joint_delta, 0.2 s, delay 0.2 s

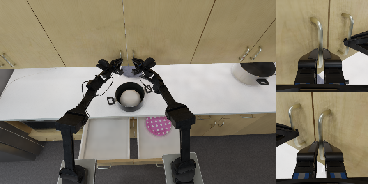R joints 13 30 -14 -58 -27 54, 658 -62 419, 82 57 -2, 57 -82 0, 8. L joints -16 34 -22 60 -26 -57, 661 20 422, 79 -61 -1, -61 -79 0, 8. Camera -86 -48 1179, 54 -3 -84, -7 -100 -1

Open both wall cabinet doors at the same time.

R491408652535430446492 L506400671437433580492
